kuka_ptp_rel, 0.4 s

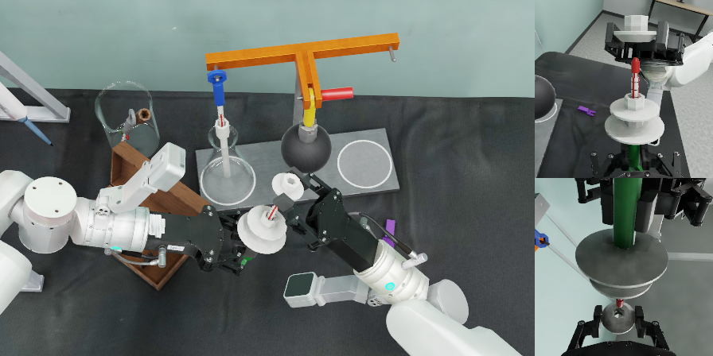R joints 43 35 -72 -79 -85 32 -46, 488 12 331, 36 75 55, -93 20 32, 39. L joints -51 50 61 -81 -59 16 -59, 459 66 227, 6 -94 -33, -97 -14 22, 14. Camera 106 15 1126, 45 3 -89, 7 -100 0

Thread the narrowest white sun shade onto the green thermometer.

R: PTP_REL {A1 -0.27, A2 -0.01, A3 -0.43, A4 -0.14, A5 -0.26, A6 -0.15, A7 0.23}
R: GRIP(27.8)
L: GRIP(0.0)
